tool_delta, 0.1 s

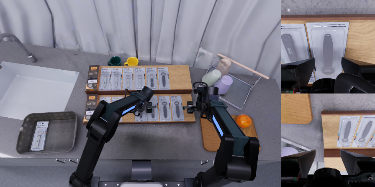R 282 860 375, 0 91 42, -100 0 0, 58. L -10 971 412, 1 97 25, -100 1 0, 51. Camera 1035, -1 88 47, 100 1 0

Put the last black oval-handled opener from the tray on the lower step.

R500500500500500500499 L500500502499500499460
